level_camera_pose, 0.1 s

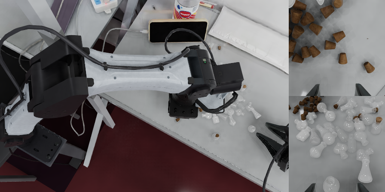R 308 749 110, -64 43 63, 71 2 71, 34. L 91 750 182, -2 100 0, -7 -1 -100, 29. Camera 795, 0 96 26, 100 0 0
R577687278436543563571502571034 L523688296498600500493499400029

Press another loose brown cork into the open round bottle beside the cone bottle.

R577688278435544562570501572033 L523688295498600500493499400020
